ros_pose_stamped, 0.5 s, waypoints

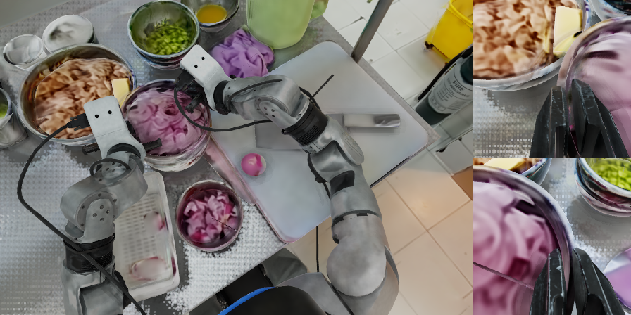R 441 -133 106, 78 29 -56, 35 -94 0, 6. L 434 12 119, 80 -22 -55, -26 -97 1, 4. Camera 103 -11 618, 30 -21 -93, -57 -82 0
right_pose: {position: {x: 0.4415, y: -0.1331, z: 0.1059}, orientation: {x: -0.868, y: -0.159, z: -0.464, w: 0.084}}
right_gripper: {position: 0.0059}
left_pose: {position: {x: 0.4338, y: 0.0116, z: 0.1192}, orientation: {x: 0.873, y: -0.114, z: 0.470, w: 0.067}}
left_gripper: {position: 0.0041}

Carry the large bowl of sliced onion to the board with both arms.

right_pose: {position: {x: 0.4397, y: -0.1334, z: 0.1247}, orientation: {x: -0.867, y: -0.163, z: -0.462, w: 0.086}}
right_gripper: {position: 0.0000}
left_pose: {position: {x: 0.4332, y: 0.0130, z: 0.1357}, orientation: {x: 0.875, y: -0.119, z: 0.465, w: 0.065}}
left_gripper: {position: 0.0000}
